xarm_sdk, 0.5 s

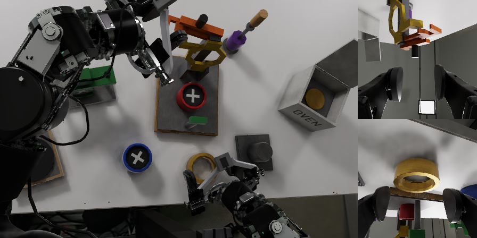R 158 -32 39, 58 19 -79, -32 95 0, 83. L 377 93 259, 47 -75 -47, 85 53 0, 45. Camera 145 200 707, 17 -25 -95, -2 -97 25
right.set_servo_cartesian([157.7, -31.8, 39.0, -179.6, 37.6, -161.1])
right.set_gripper_position(841)
left.set_servo_cartesian([377.4, 93.2, 258.8, 180.0, 61.8, 121.9])
left.set_gripper_position(456)

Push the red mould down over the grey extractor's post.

right.set_servo_cartesian([264.7, 1.2, 78.5, -179.7, 27.1, -165.4])
right.set_gripper_position(803)
left.set_servo_cartesian([377.4, 93.1, 258.9, 179.9, 61.8, 121.9])
left.set_gripper_position(459)
